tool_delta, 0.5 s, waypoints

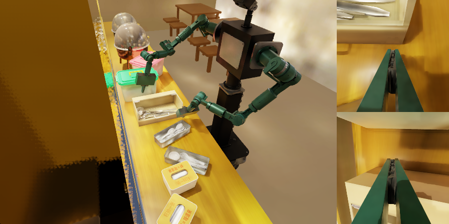R -212 857 1326, -28 96 6, 90 24 37, 0. L 115 964 1132, -19 82 54, 94 0 33, 0. Camera 1012, 0 63 77, 100 0 0

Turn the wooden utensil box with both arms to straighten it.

R496507525500500500500 L496499511499501499500
